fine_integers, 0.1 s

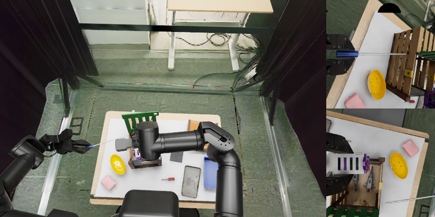R 363 71 234, -2 8 -100, 97 22 0, 45. L 409 405 137, 21 -53 -82, -93 -36 -1, 17. Camera 65 -44 1292, 47 2 -88, 4 -100 0
36288,7061,23440,-19166,-24061,-783,4489,40909,40481,13667,22380,-15433,7071,1674

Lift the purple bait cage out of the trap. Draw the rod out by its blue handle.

33410,6826,23400,-18621,-24356,-782,0,40975,39856,13246,22929,-14714,7158,0
